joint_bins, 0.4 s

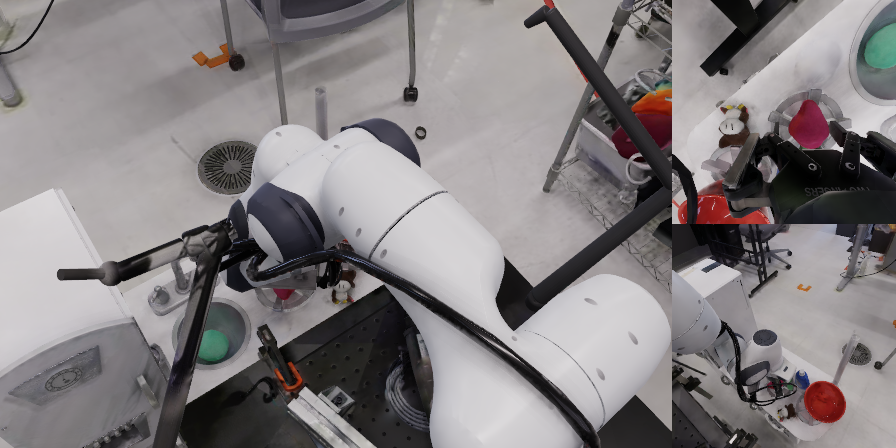R joints 7 84 -5 -83 20 166 21, 569 1 36, -1 0 -100, 56 83 -1, 78. Camera -93 290 1304, 48 -30 -82, -52 -85 0

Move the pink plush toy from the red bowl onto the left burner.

132 82 126 83 130 126 125 226
